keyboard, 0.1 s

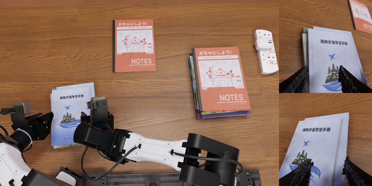R -171 793 193, -47 61 64, 88 36 30, 41. L -320 779 183, 28 61 74, 91 -41 -1, 41. Camera 897, 0 95 32, 100 0 0

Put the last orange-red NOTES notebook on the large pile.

R> r1 x1 L> x1
